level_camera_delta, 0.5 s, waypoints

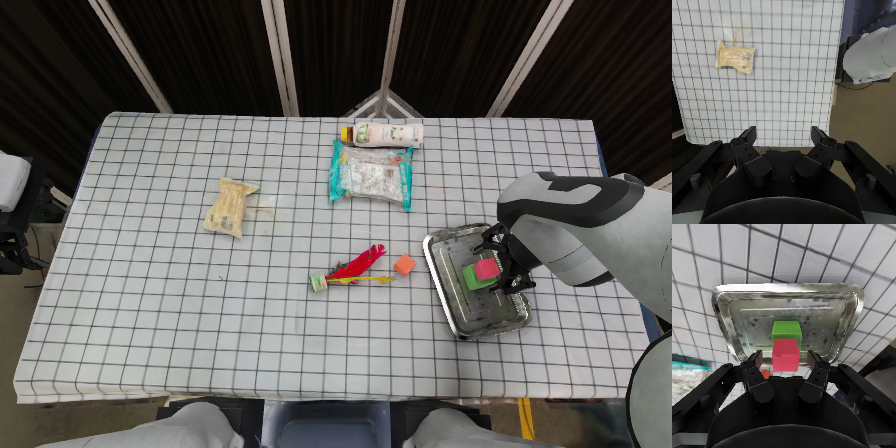R 320 770 216, -33 94 -7, 22 0 -98, 70. L -449 544 205, 0 100 -1, -2 -1 -100, 85. Camera 846, 0 92 38, 100 0 0

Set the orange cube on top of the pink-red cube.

R470435504503489495485 L499499501
